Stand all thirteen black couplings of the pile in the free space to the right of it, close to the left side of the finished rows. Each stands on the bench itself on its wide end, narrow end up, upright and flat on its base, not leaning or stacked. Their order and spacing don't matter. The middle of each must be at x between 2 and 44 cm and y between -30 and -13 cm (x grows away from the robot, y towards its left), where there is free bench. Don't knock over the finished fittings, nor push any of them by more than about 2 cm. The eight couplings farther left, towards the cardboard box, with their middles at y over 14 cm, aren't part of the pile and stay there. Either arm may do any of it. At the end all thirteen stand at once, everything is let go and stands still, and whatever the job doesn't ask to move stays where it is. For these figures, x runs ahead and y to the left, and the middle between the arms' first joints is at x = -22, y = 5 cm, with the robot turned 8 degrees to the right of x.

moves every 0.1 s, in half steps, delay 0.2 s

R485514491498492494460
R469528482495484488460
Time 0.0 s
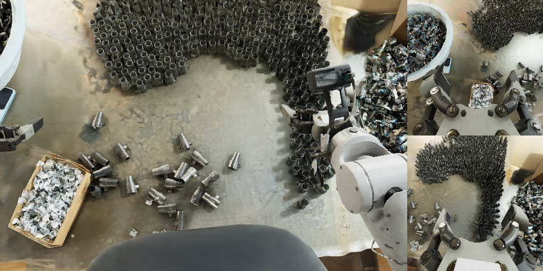C572 R557670323484558580598499520121e607680225 L409664316517558580598499480121e395677204

R462536475493474482460e536468502
R460536475492470477460e543456511
R466534476492470473460
R464532475492470475467
R462532475492470477482e520466527
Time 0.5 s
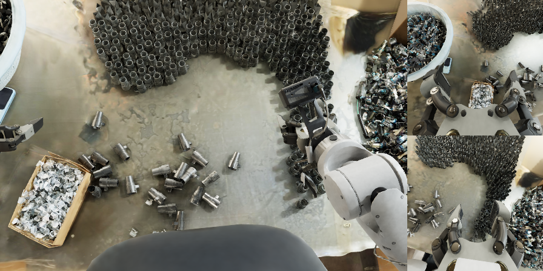C572 R549677318478565573591488539057e612675226 L409664316517558580598499480121e395677204

R459532477492470477493e520462531
R463530479494470476500
R459530477493470478500
R457530477493470480500e495480540
R455528477491470479500e495474546
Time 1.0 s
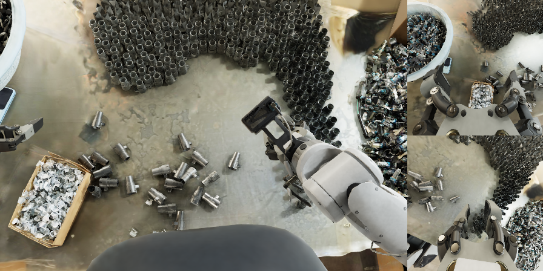C572 R539686312474575561573474563032e614669233 L409664316517558580598499480121e395677204

R461528477492470475500
R457528477493468478500
R451528477493468480500e477486549
R453530477491470479500e476478553
R457528479493468478500
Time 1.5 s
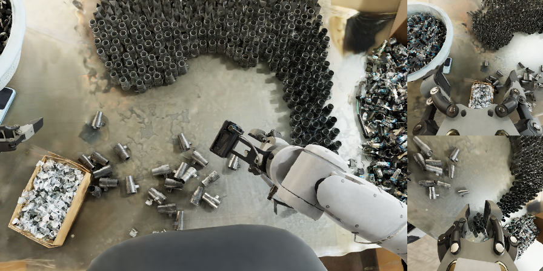C572 R528694305475585547547468582032e610666243 L409664316517558580598499480121e395677204

R455530479493468478500
R455532477492470477500e470456562
R459530479493470478500e466450564
R461530483493468478500
R459534481493468478500
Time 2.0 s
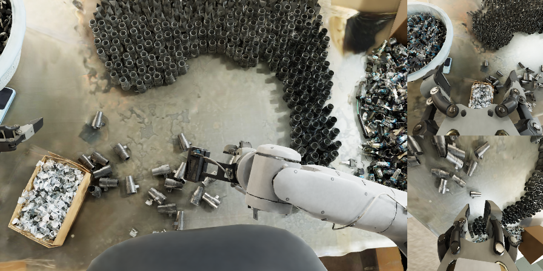C572 R518703299482592533517469594032e603660256 L409664316517558580598499480121e395677204

R461536481493468478500e446468551
R465536482493468478500e445466546
R478518495497482486500
R482516495495482486500
R484520493493474482500e458466529
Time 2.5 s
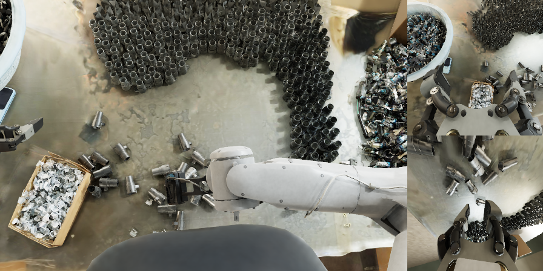C572 R510712294492597523486476596032e592652268 L409664316517558580598499480121e395677204

R486514495497482488500e468458528
R490510501499482488500
R492514497495478484500
R490512497495482486500e462466522
R490510499495482488500e462454522
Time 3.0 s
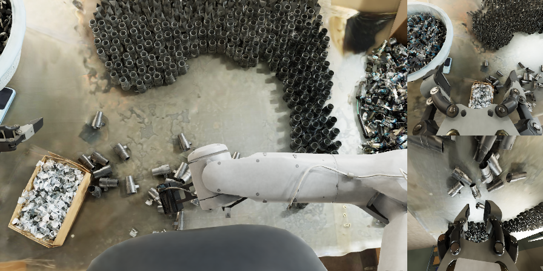C572 R507716292501598518466483593032e584646273 L409664316517558580598499480121e395677204

R496506504497480486500
R496508502497480486500
R496506500499488492500e471464512
R496506500499488490500e465456514
R500504506499480484500
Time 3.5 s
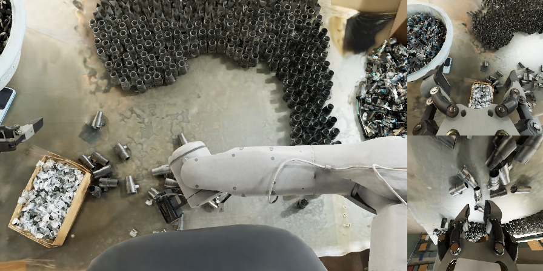C572 R505720291509599513450493587032e575640277 L409664316517558580598499480121e395677204

R496504502497486490500
R496504502498492494500e472464506
R498502502498494494500e472454506
R500496506502494496500
R498498504
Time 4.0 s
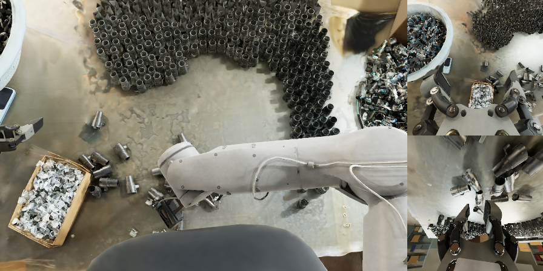C572 R505721291516598512442500581032e569633279 L409664316517558580598499480121e395677204

R500500500
hold
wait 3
R502516502502498496500
R504534500505496492500
R500540496502498494500e466496502
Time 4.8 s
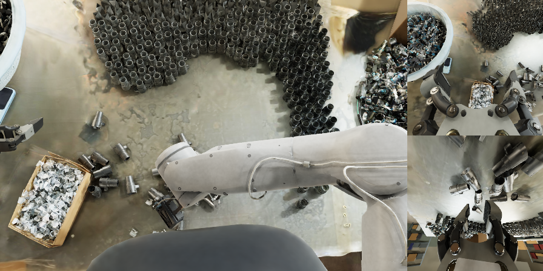C572 R505721292517598513440499580032e566630279 L409664316517558580598499480121e395677204

R498536494e470488502
R502522504
R500518504
R498516500
R498514498e484492501
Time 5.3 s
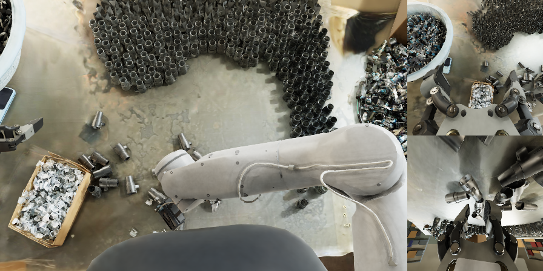C572 R505729291520597515439500579032e561630279 L409664316517558580598499480121e395677204

R498514498e482488501
R500508504
R498504502502500498469
R498502502502500500469
R498502500500500500481
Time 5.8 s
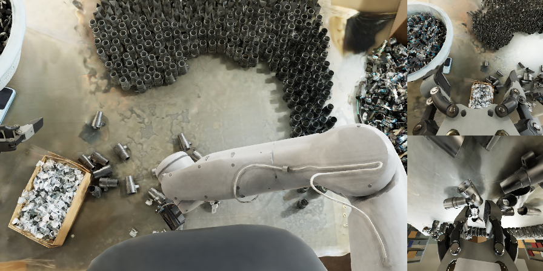C572 R505732291520597515439500579026e559629279 L409664316517558580598499480121e395677204

R500502498500500500481
R500502498500500500481
R500486498
R500470498
R498444502
R498430504
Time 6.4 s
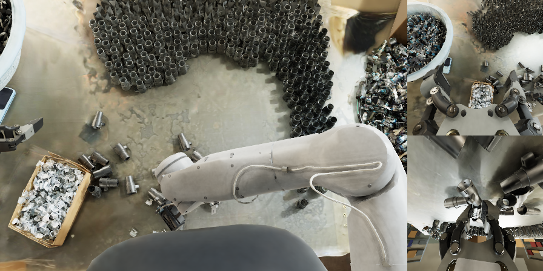C572 R505731291520597515439500579020e559628279 L409664316517558580598499480121e395677204

R498452506e502456498
R500482506e498476498
R502496504
R498498500
hold
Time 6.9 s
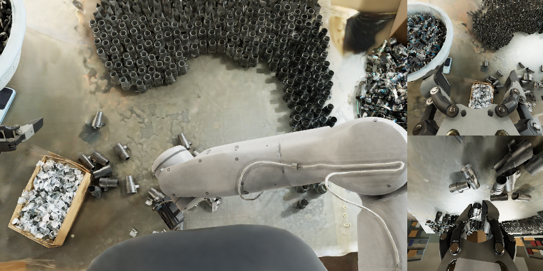C572 R505721291520597515439500579020e561620279 L409664316517558580598499480121e395677204

R498494504503506508490
R499490510505512516490
R506488526506520524490
R512488537510524531490
R515490543510524531490
R517490543508524531490
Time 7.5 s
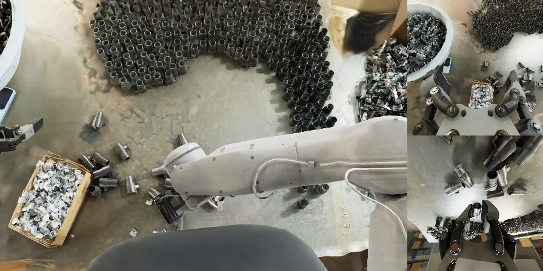C572 R505719294508598518447489584020e568620278 L409664316517558580598499480121e395677204

R517492547510524531490
R517494547510524531490
R517498543508526531490
R517500545508526531490
R517502543508524531490
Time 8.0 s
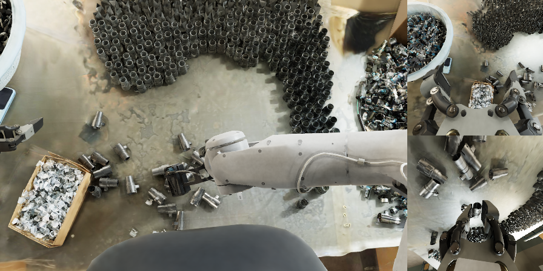C572 R508717306485595528472469591020e585622275 L409664316517558580598499480121e395677204

R517502543508524531490
R517502543508524531490
R519502545508524529490
R519504545508526529490e540542473
R519504547508526531490e538544472
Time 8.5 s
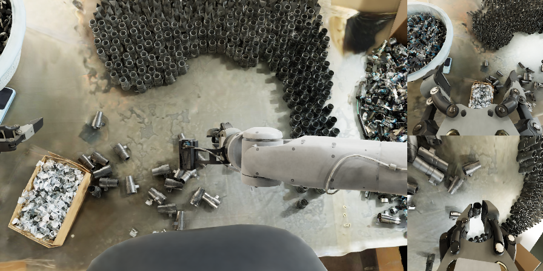C572 R510717317467585541501457590020e598628270 L409664316517558580598499480121e395677204

R519506543508524531490
R521504548508524529490
R521504548508526531490
R521506548508526531490
R521508544508524529490
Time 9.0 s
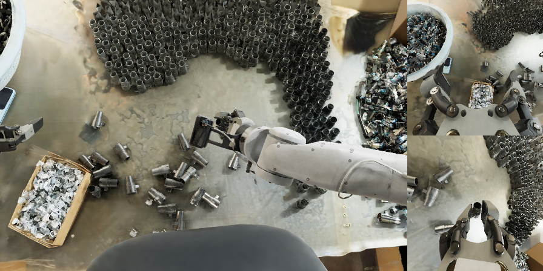C572 R513716329455570556532454583020e605637265 L409664316517558580598499480121e395677204

R519506543508524529490
R519506545508524531490
R521508546508524531490
R521510546508526529490
R517508543508526529490
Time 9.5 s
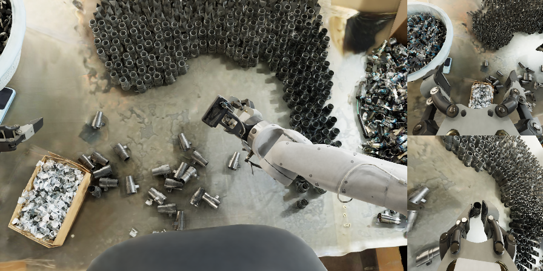C572 R516715341451551571560461569020e606646261 L409664316517558580598499480121e395677204

R511506541508524531490
R515508543508522531490
R515514543508522529490
R515518543508524529490e465564486
R510530535506520524490e461562485
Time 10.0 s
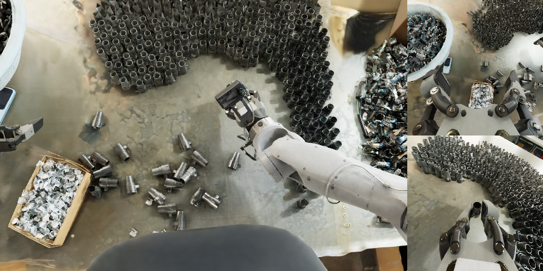C572 R520715353457531585582475551020e602657259 L409664316517558580598499480121e395677204

R508542527503518522490
R505540516501510512490
R501530508
R502520504
R500514502
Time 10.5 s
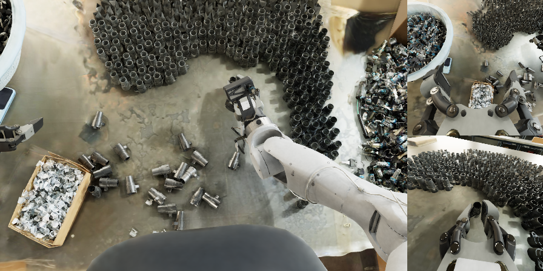C572 R523722360464520591592488538020e594668256 L409664316517558580598499480121e395677204

R498508500498500500514
R500504498498500500513
R503488492500500500511
R507472486
R513446483
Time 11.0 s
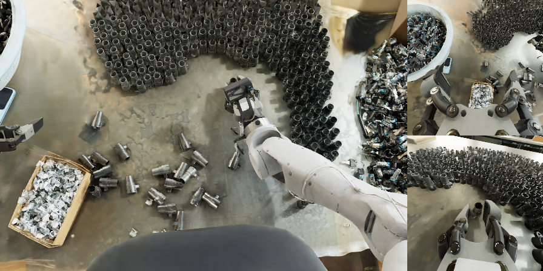C572 R522724360464520591592488538030e594668256 L409664316517558580598499480121e395677204

R515428479
R511448489
R506480496
R506500500
R504500500
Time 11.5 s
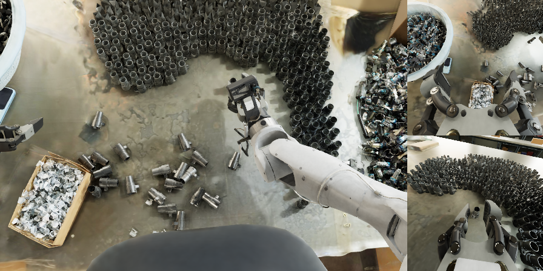C572 R524712356464520591592488538031e601664255 L409664316517558580598499480121e395677204

R504500500
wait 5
R501500486490504501509
R502500472478506501509
R498496464470508502506
R500494466466512502500
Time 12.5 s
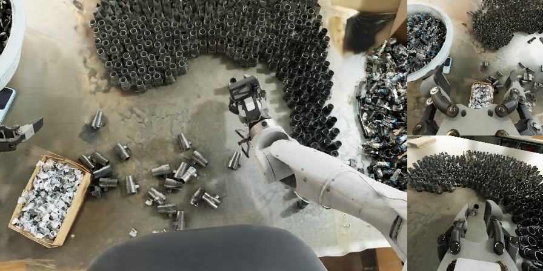C572 R525713354466525591592490537037e602663255 L409664316517558580598499480121e395677204

R496492464466512502500
R496490466466510502500
R496492466466510504500
R498492468466512502500e499490508
R498494466466512502500
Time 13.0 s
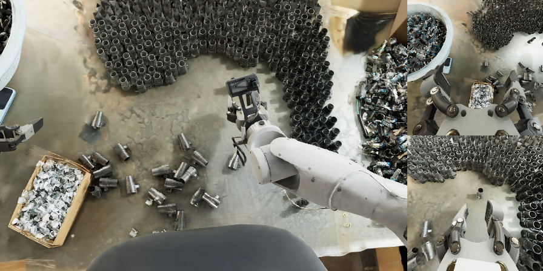C572 R525714344475554581596501528040e605657256 L409664316517558580598499480121e395677204

R494494466466512504500
R492494465464512504500
R492492467466512502500
R492494469466512502500
R494498470464512502500
